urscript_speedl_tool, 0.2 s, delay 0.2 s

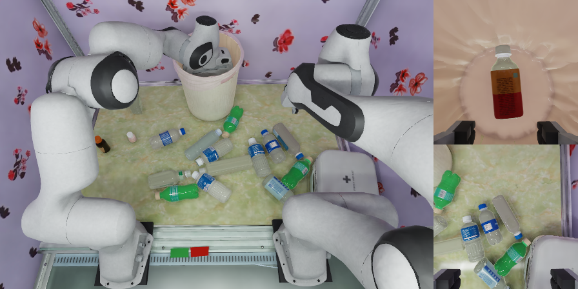R 283 619 464, 0 100 2, 100 0 -1, 78. L -44 785 751, -1 100 0, 97 1 25, 52. Camera 938, -1 87 48, 100 2 0

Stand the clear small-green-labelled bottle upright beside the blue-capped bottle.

speedl(in_tool([0.000, 0.000, 0.000, 0.00, 0.00, 0.00]), a=5) # right
rq_move(0) # right
speedl(in_tool([0.002, -0.002, -0.184, 0.00, 0.00, 0.00]), a=5) # left
rq_move(83) # left
